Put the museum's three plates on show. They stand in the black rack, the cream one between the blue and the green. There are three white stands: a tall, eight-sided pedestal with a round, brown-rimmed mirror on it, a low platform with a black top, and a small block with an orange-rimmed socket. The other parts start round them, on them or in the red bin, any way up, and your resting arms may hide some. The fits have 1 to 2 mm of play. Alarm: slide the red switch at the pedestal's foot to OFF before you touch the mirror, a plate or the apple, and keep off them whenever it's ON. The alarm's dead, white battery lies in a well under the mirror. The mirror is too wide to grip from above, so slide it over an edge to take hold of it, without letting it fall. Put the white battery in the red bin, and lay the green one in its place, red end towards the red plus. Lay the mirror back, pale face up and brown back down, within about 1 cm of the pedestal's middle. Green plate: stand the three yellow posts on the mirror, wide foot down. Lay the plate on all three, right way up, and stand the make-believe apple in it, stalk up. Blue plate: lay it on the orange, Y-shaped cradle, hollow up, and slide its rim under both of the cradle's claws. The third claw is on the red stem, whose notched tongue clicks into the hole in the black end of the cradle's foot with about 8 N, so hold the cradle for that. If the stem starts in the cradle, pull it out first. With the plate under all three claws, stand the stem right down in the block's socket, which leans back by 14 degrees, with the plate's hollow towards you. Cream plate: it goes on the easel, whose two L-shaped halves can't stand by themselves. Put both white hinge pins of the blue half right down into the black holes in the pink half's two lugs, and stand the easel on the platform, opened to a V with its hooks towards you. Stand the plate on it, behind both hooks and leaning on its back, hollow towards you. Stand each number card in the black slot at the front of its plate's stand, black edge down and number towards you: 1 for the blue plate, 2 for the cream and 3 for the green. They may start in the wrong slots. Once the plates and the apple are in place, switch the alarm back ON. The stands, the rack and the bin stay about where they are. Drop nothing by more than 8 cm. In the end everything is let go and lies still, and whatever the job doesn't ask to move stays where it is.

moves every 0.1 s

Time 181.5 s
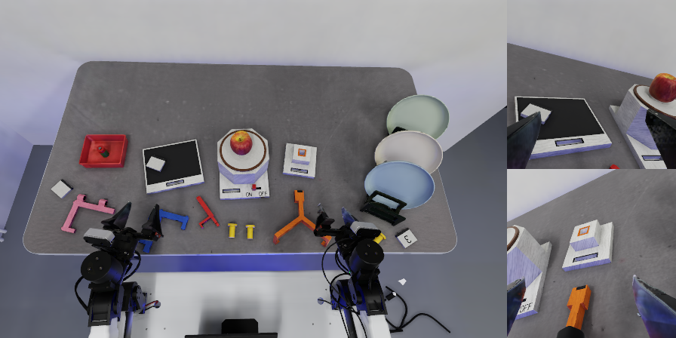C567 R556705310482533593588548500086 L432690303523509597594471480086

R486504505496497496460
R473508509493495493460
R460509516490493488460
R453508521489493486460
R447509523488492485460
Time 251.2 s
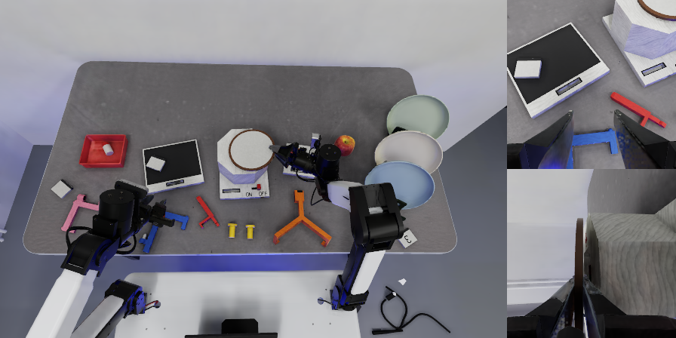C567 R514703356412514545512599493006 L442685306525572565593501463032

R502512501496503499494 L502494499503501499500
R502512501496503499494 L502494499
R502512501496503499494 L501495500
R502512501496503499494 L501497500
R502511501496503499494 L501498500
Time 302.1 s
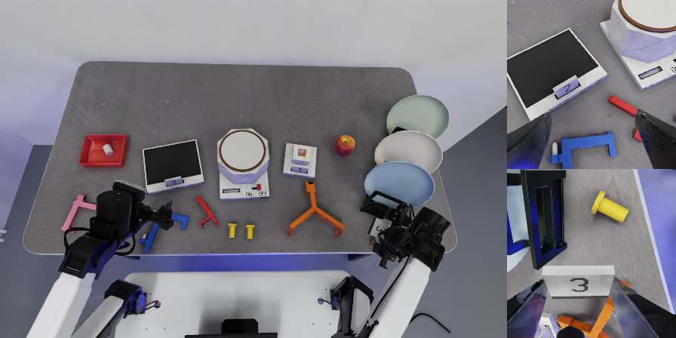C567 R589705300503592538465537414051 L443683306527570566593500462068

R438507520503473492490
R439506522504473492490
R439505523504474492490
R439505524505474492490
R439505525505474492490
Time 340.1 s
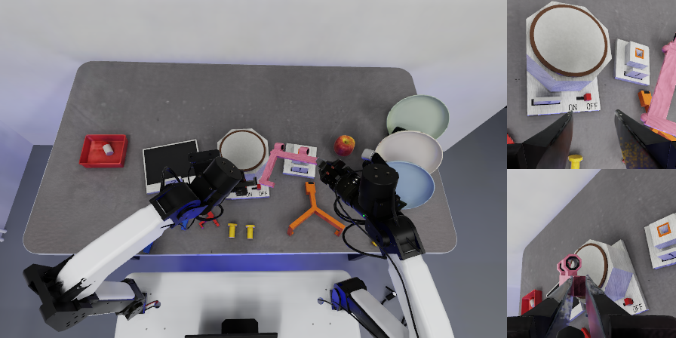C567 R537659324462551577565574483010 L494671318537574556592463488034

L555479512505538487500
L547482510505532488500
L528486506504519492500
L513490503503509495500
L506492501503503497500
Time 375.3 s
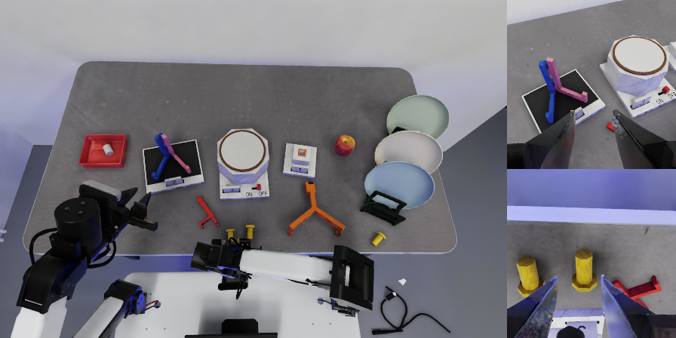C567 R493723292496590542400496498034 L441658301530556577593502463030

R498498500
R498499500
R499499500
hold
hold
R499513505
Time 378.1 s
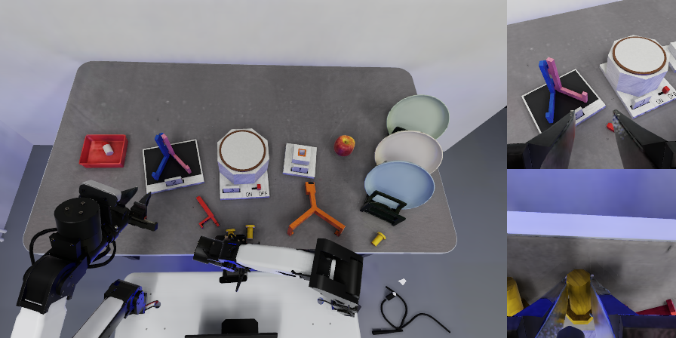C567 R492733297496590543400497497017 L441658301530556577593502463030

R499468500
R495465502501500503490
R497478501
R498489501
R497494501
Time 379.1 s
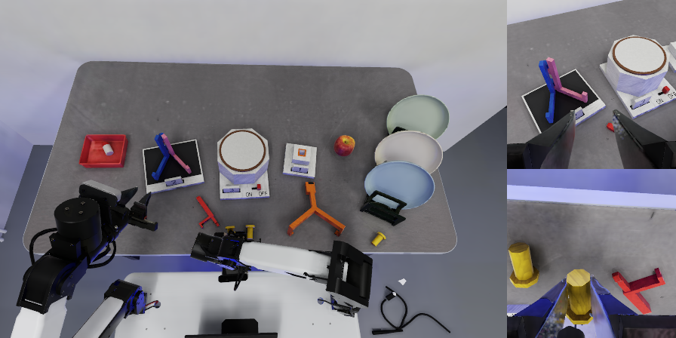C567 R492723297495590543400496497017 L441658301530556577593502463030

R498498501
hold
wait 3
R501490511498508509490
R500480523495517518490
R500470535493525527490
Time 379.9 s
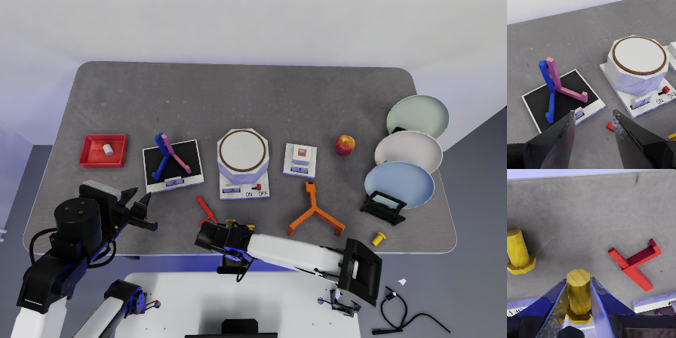C567 R492718302487590541402482510017 L441658301530556577593502463030

R499466538492528531490
R497465539491529534490
R496467539491529535490
R496472540491529535490
R495474541491529536490
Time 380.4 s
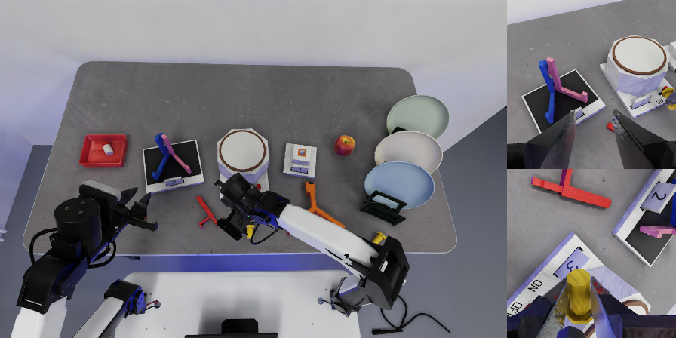C567 R493706319461583541438444555017 L441658301530556577593502463030

R496479541490528537490
R497483541490528537490
R496486542491527537490
R496486543491527538490
R497488543491528539490
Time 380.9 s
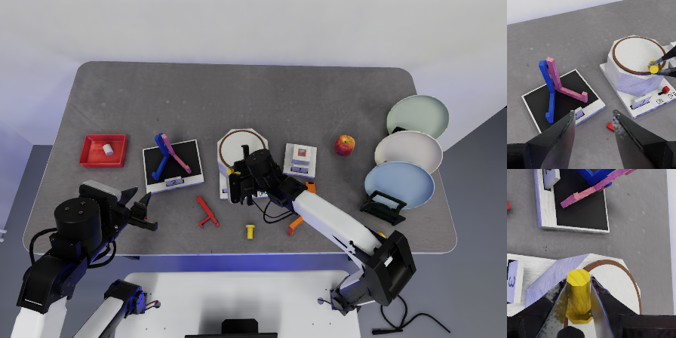C567 R490702337441562552504438579017 L441658301530556577593502463030

R498489544491528539490
R499489544491529538490
R500490543490529538490
R503492543490530537490
R505494543490530537490
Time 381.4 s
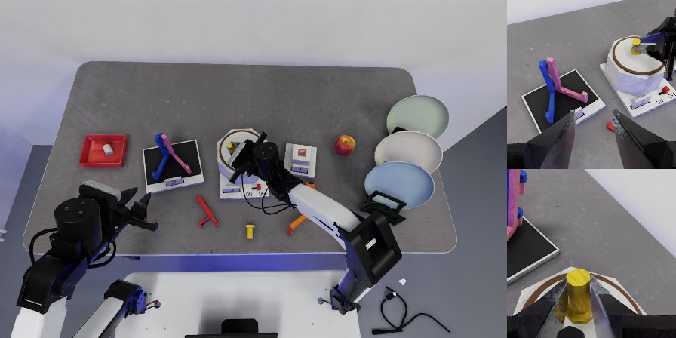C567 R486701354441540571566472570017 L441658301530556577593502463030

R506499542491529535490
R505502540492528534490
R504510526495519522490
R503516514498510512490
R502510506501503505490
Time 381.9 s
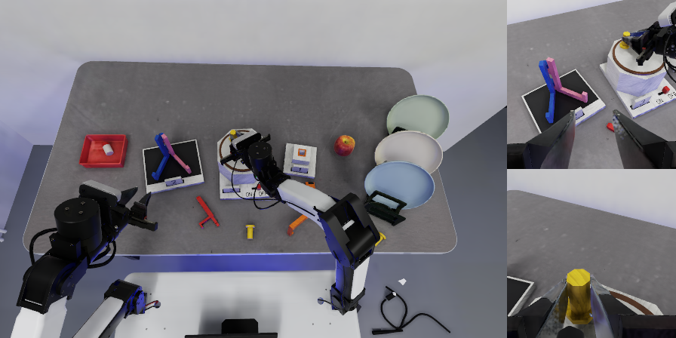C567 R485705366453531582587505548017 L441658301530556577593502463030

R502505503
R501500502
hold
R501501501
hold
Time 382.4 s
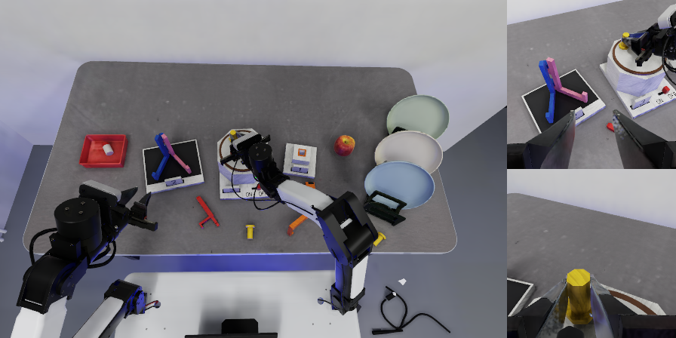C567 R484705367452529583587506548017 L441658301530556577593502463030

hold
hold
hold
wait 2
R500503500
R500505500
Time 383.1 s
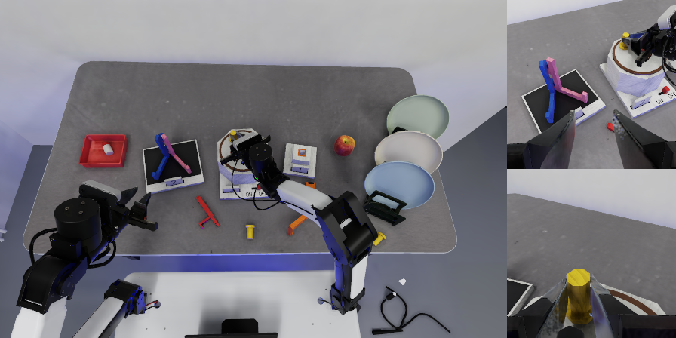C567 R485706367453529583588506548017 L441658301530556577593502463030

R500504500
hold
hold
hold
R500501500499500500519
R500501500499500500519
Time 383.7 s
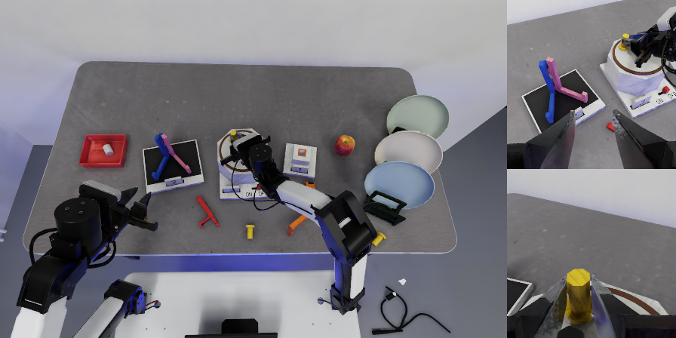C567 R485706367453529583588506548025 L441658301530556577593502463030

R500501500499500500515
hold
hold
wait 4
R507495487
R514491474
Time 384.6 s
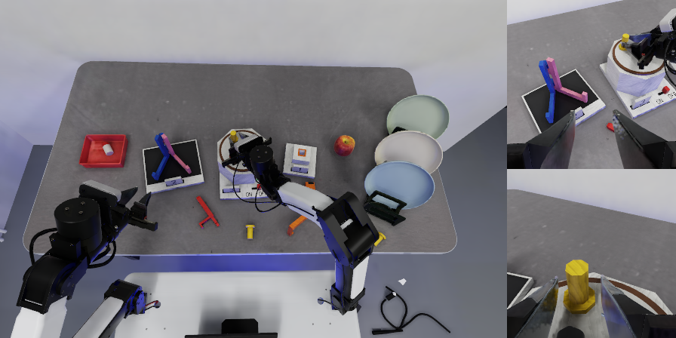C567 R487707364453531583588506547034 L441658301530556577593502463030

R516489461503493491500
R513490455505487481500
R505497454507478470500
R500503455507473464500
R499508455507471462500
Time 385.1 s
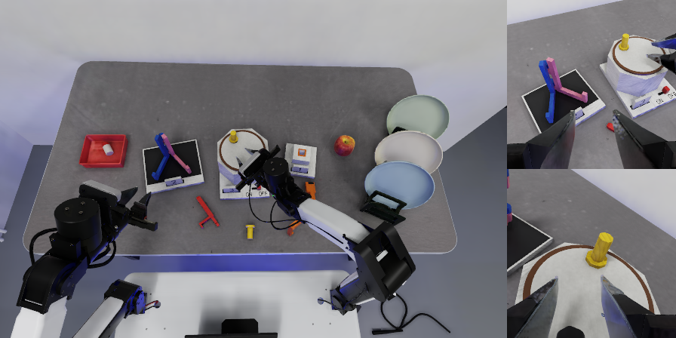C567 R494703345445541573569473567034 L441658301530556577593502463030

R499511455508470461500
R500515455508469461500
R501516455508468462500
R501515456508468464500
R500516456508467465500
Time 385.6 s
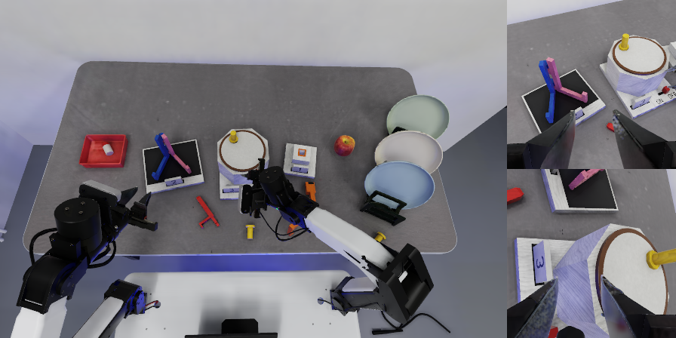C567 R499709326445565553505440580034 L441658301530556577593502463030

R502519457508467464500
R504518458509467464500
R506517459509468465500
R506516460508468465500
R508515461508468465500
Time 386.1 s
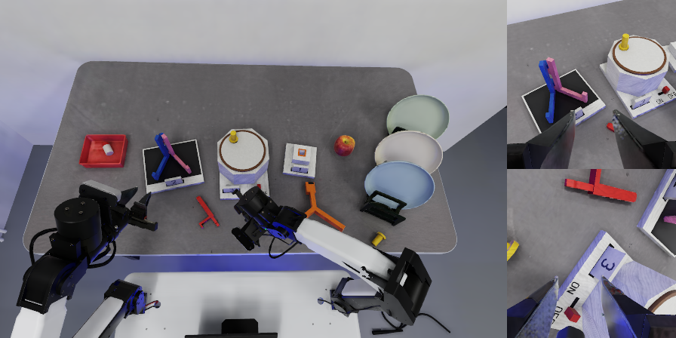C567 R502715310464584540436447556034 L441658301530556577593502463030

R509516461508468464500
R511516462508469464500
R512515463508469464500
R513512469506474469500
R511509474505478473500
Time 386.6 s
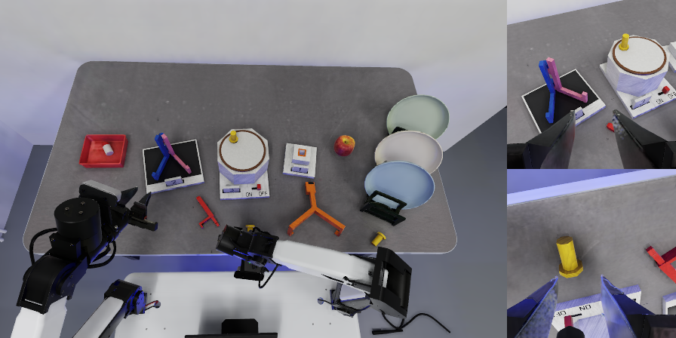C567 R505719296491591541402486512034 L441658301530556577593502463030

R508504486503487484500
R506501494502494493500
R504498499
R503499499
R503500498
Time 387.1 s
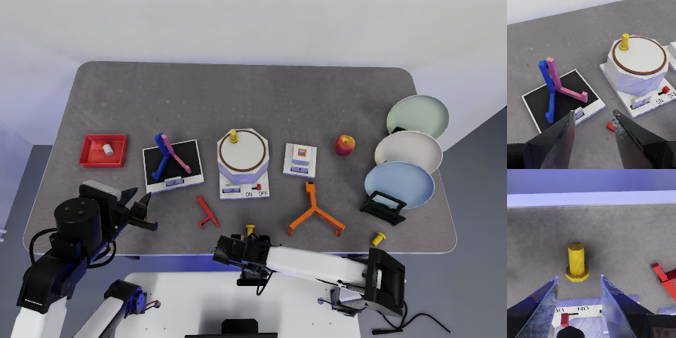C567 R506719294496590543400494504034 L441658301530556577593502463030

R503500498
R503500498
R502500499
hold
hold
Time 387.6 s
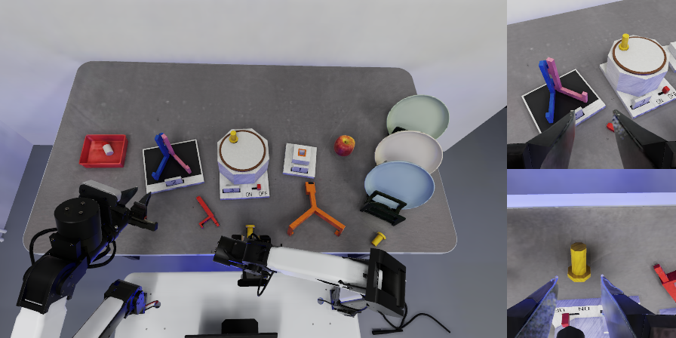C567 R506719294497590543400495503034 L441658301530556577593502463030

hold
R502512505
R502523510
R500528513
R498527513
R497524512
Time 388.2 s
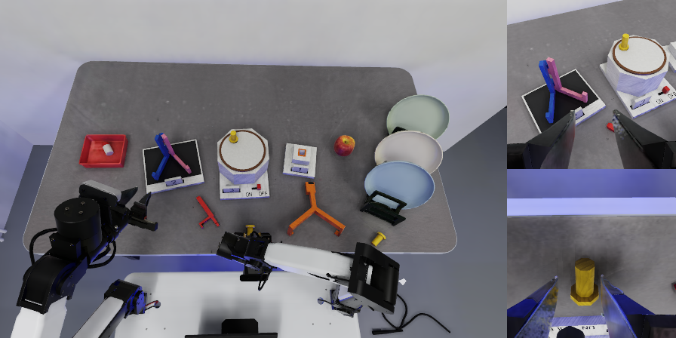C567 R508729298498590543400496503034 L441658301530556577593502463030

R497523511
R496514506
R497506502
R497501500
R498501500
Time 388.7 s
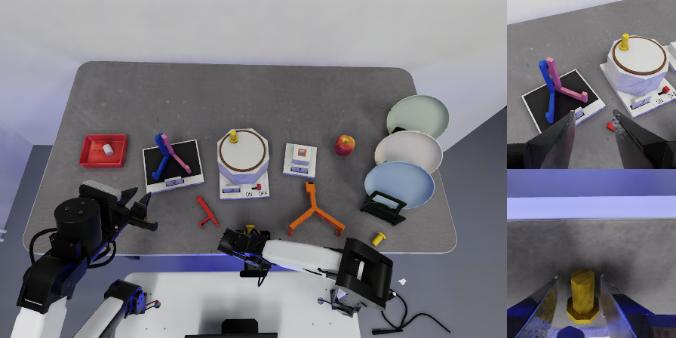C567 R507734300497590544400495503034 L441658301530556577593502463030

hold
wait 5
R500501499499500499466
R500501499499500499466
R503501499500500499479
R504501499500500499483
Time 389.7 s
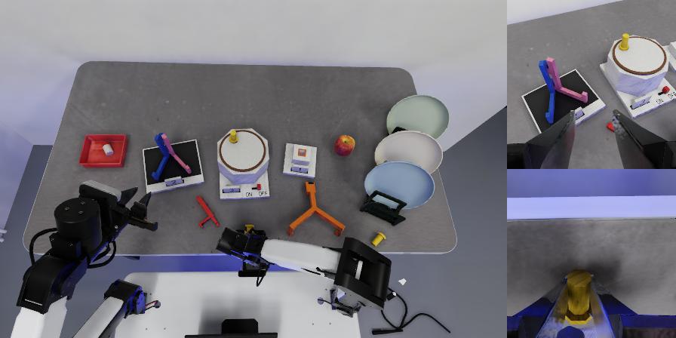C567 R506734300496590543400494503017 L441658301530556577593502463030

R503501499500500499484
R503501499500500498484
R503501499
R504501500
R503489500
R502477499
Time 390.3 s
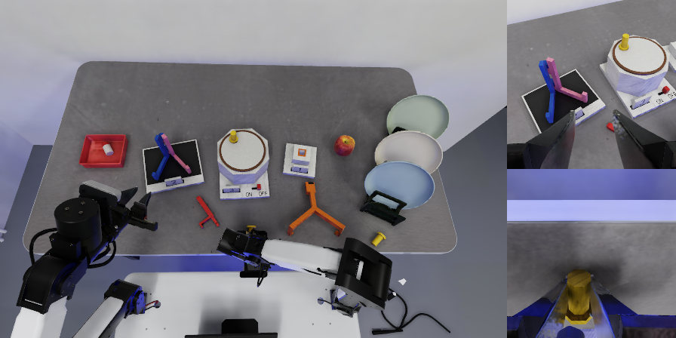C567 R508733300499591542400498503017 L441658301530556577593502463030

R499468501
R494465504502500503490
R495478503502500503490
R495489502502500503490
R494494503502500503490
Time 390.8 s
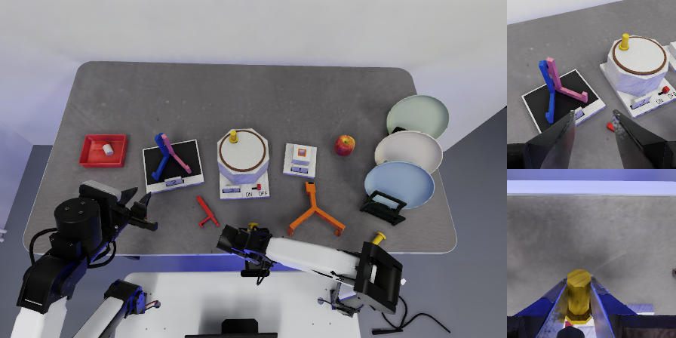C567 R509724299499591541400498503017 L441658301530556577593502463030

R494495503502500503490
R494495503502501503490
R494495503502501503490
R495495503
R496496503
R498497502
R499499501
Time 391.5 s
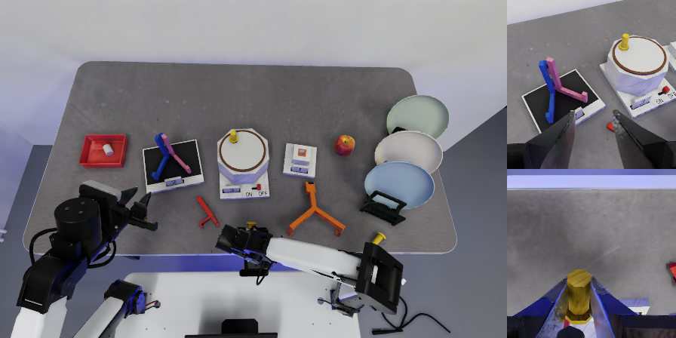C567 R507723300497590543400496503017 L441658301530556577593502463030

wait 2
R497492509497508509490
R493484517494516518490
R490476526490524528490
R488474527488527532490
R487473529487529535490
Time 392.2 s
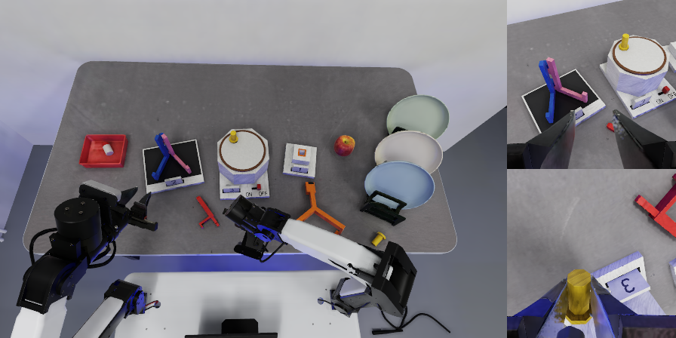C567 R505716309479591536413466536017 L441658301530556577593502463030

R486474529487529536490
R487475530487529537490
R487475531487528537490
R487475532487528538490
R488477531486527538490
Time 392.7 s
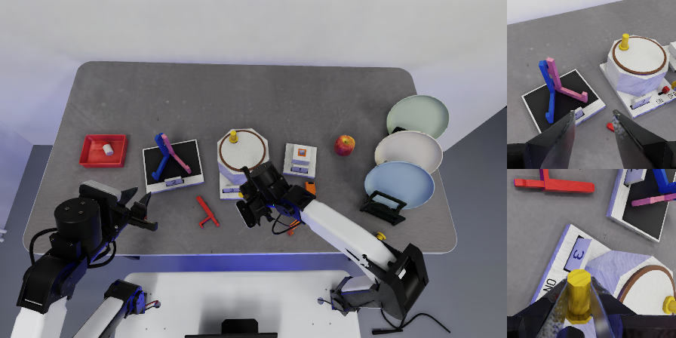C567 R500708322448577536467443575017 L441658301530556577593502463030

R489479532486527539490
R490479533487528539490
R490481533487528539490
R491483534487528539490
R492488534487528539490
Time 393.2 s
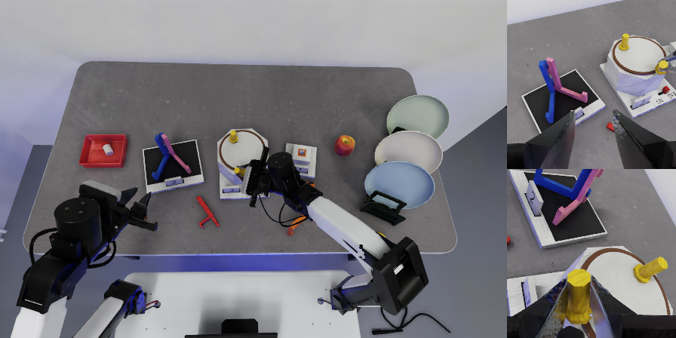C567 R493702334430551550534462586017 L441658301530556577593502463030

R493489534487529539490
R495497533488528536490
R497505532490527533490
R498514520494517522490
R500518509498508512490
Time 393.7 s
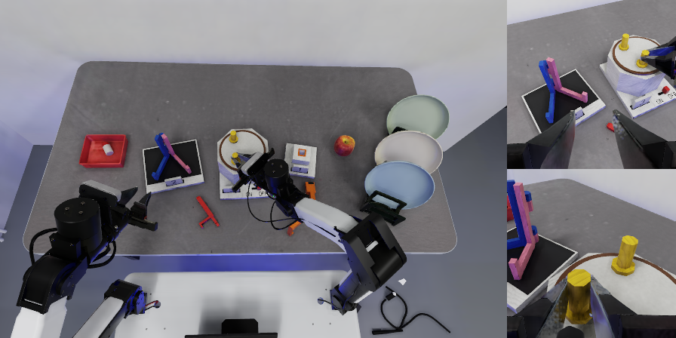C567 R487705346434532568572499569017 L441658301530556577593502463030

R501510503500502505490
R501503502
hold
hold
hold
hold
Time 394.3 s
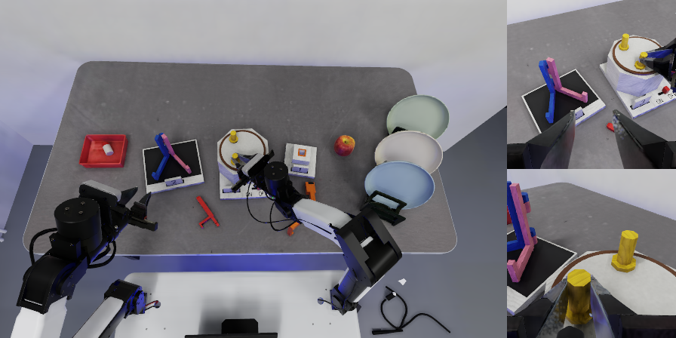C567 R487706346434530569573501569017 L441658301530556577593502463030

hold
hold
hold
hold
R500501500500500500519
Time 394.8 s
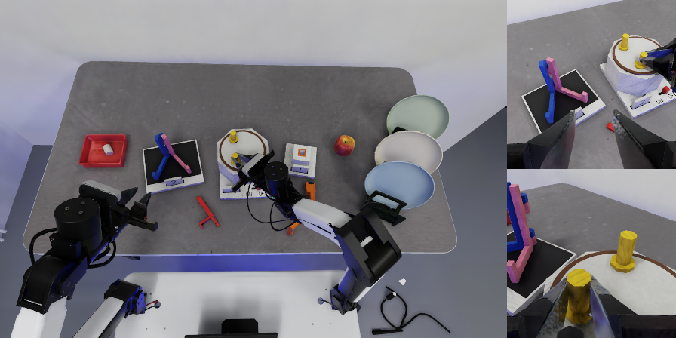C567 R487706347434529569573501569018 L441658301530556577593502463030

R500501500500500500519
R500501500500500500515
hold
hold
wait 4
R510496489
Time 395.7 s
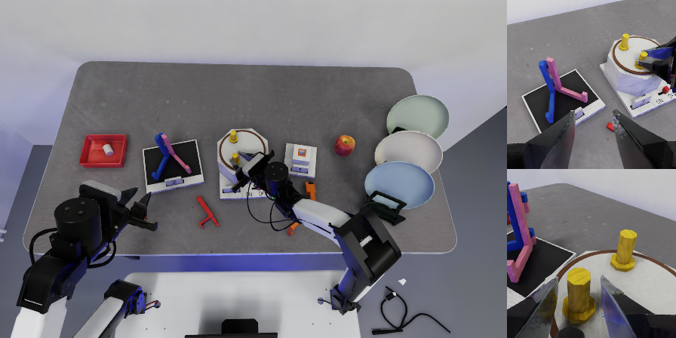C567 R488707346434529569573501568034 L441658301530556577593502463030

R521492477
R536492469500496493500
R545498466500491487500
R555509464498483477500
R559517462497478471500
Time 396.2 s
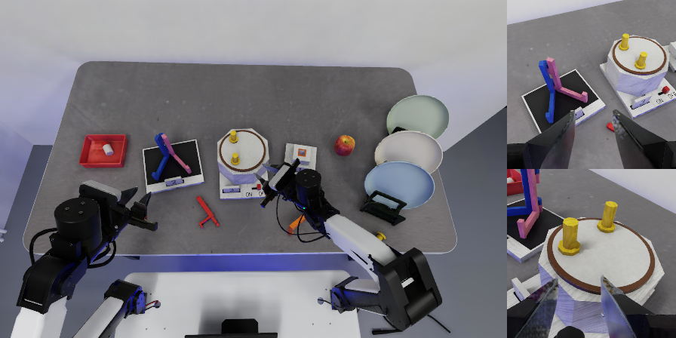C567 R510705333433541562564489576034 L441658301530556577593502463030

R561521459497475468500
R561521457497473468500
R561517457497472468500
R562516455497472469500
R562515454497472469500
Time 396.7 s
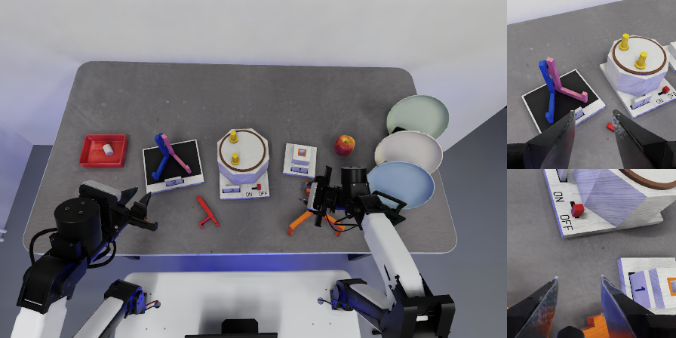C567 R545713317445575537522471593034 L441658301530556577593502463030

R562513455497472470500
R563513456497472469500
R565513457497472469500
R565511458496472470500
R565509459497472470500
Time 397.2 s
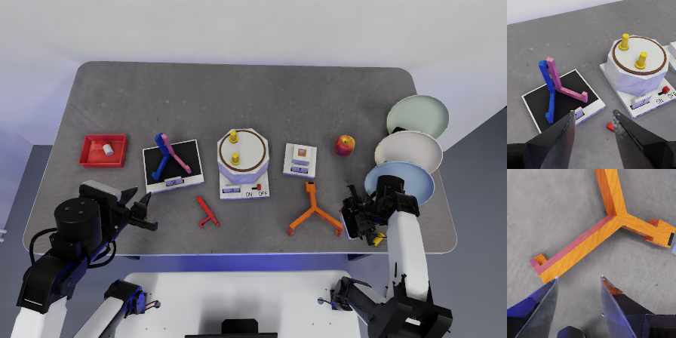C567 R580718302476595519472475593034 L441658301530556577593502463030

R565509460496472470500
R564510459496472470500
R553509465495477475500
R542506474496480480500
R522503486498488489500
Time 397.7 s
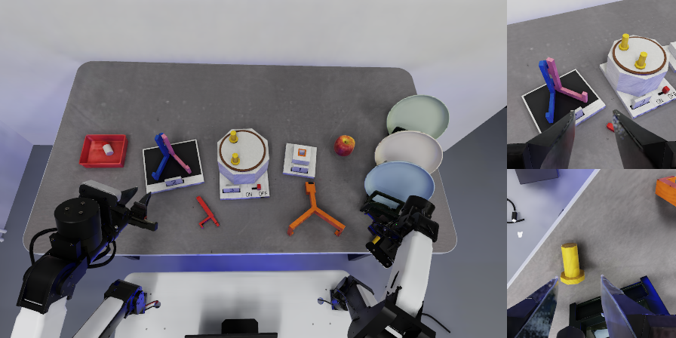C567 R607720291510598515438494578034 L441658301530556577593502463030

R507501493498493496500
R499500496499497500500
R498500496
R498500496
R497499496
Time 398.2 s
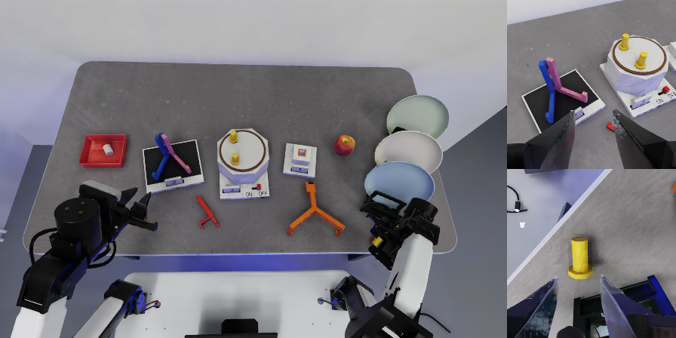C567 R608720291512598515435496576034 L441658301530556577593502463030

R497500497
R498500498
hold
hold
hold
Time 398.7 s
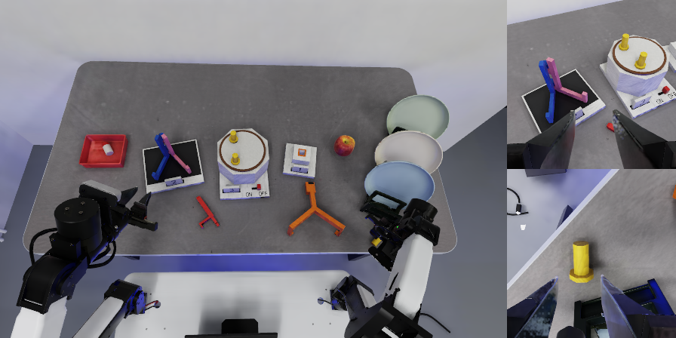C567 R608720290511598514435496576034 L441658301530556577593502463030

R500512500
R500524500500499499500
R502530502
R505529505
R506525506
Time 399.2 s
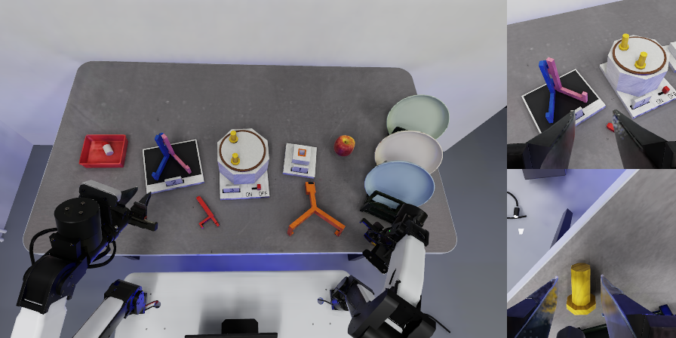C567 R607731290510599513434497575034 L441658301530556577593502463030

R506523506
R504513505
R503505503
R502501502
hold
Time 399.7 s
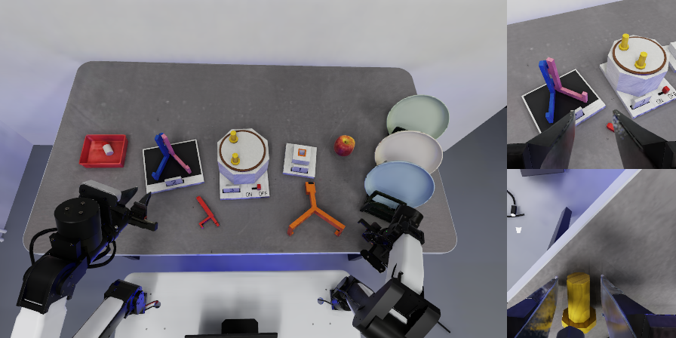C567 R608735291511598514434496575034 L441658301530556577593502463030

R501501500500500499466
R501501500500500499466
R501501499499500499479
R501501498499500500483
R501489498500500500484
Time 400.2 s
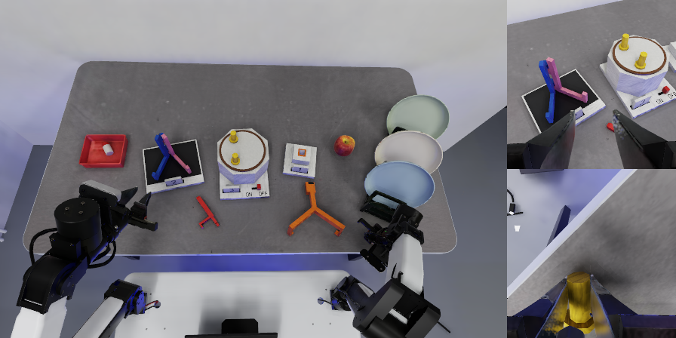C567 R608735291511598515434496575017 L441658301530556577593502463030

R501476499500500499484
R500469500
R499469501
R498481500
R498492500
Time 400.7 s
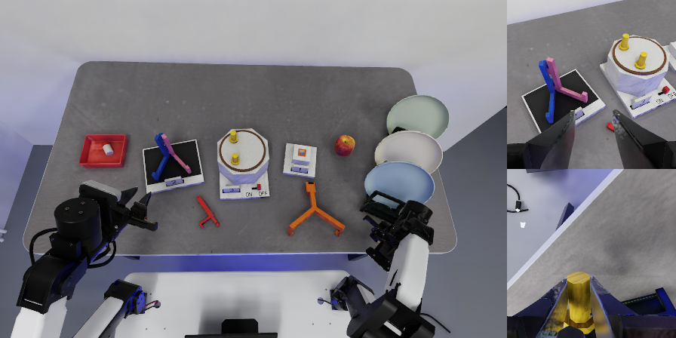C567 R609725291512598514434498575017 L441658301530556577593502463030

R499497501
R500497502
R500497502
R500497502
R500497502
R500498502
